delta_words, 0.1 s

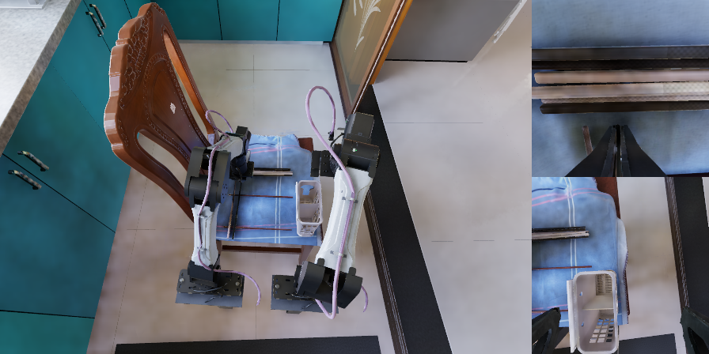R 189 659 411, 4 89 46, 100 0 -8, 90. L -97 955 539, 2 100 0, 100 -2 -9, 3. Camera 970, 0 87 50, 100 0 0

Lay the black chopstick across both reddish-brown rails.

R right 0 L left 3 up 4 away 1 tipaway 1 ccw 1 close 3
